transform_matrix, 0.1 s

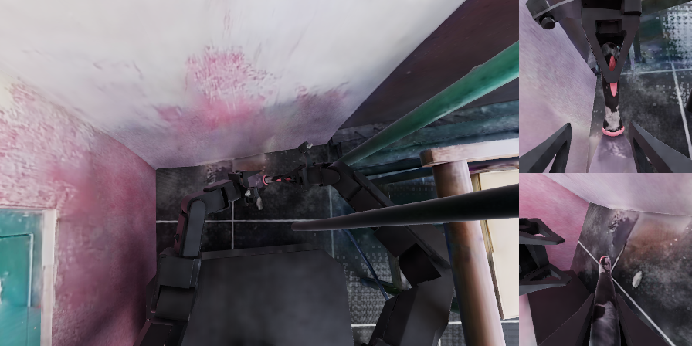R 423 -147 241, 6 78 -62, 35 -60 -72, 20. L 420 -61 255, 31 -84 -44, -93 -17 -33, 55. Camera 306 -11 1138, 15 -6 -99, -8 -100 4
right matrix: 0.934 0.352 0.056 0.423 0.178 -0.597 0.782 -0.147 0.309 -0.721 -0.621 0.241; gripper: 0.020
left matrix: -0.206 -0.928 0.311 0.420 -0.511 -0.170 -0.843 -0.061 0.835 -0.332 -0.439 0.255; gripper: 0.055

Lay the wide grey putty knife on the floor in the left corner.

right matrix: 0.930 0.358 0.085 0.428 0.156 -0.591 0.791 -0.149 0.334 -0.722 -0.605 0.243; gripper: 0.000
left matrix: -0.210 -0.928 0.309 0.416 -0.519 -0.162 -0.839 -0.059 0.829 -0.337 -0.447 0.252; gripper: 0.056
